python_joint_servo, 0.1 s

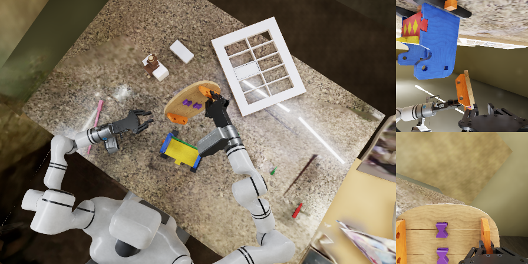R joints 51 81 -98 -98 -113 -50 150, 507 11 290, 62 70 -37, 74 -36 57, 10. L joints 19 -105 87 93 44 62 96, 353 174 188, 71 -69 13, 70 70 -14, 25. Camera 292 -54 1163, 10 5 -99, 48 -88 1
right.servo_j([0.886, 1.411, -1.703, -1.718, -1.979, -0.866, 2.610])
right.gripper.move(0.010)
left.servo_j([0.323, -1.827, 1.510, 1.622, 0.766, 1.081, 1.677])
left.gripper.move(0.025)

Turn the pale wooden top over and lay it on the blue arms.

right.servo_j([0.866, 1.477, -1.713, -1.753, -2.075, -0.817, 2.659])
right.gripper.move(0.000)
left.servo_j([0.341, -1.828, 1.513, 1.634, 0.771, 1.063, 1.665])
left.gripper.move(0.024)
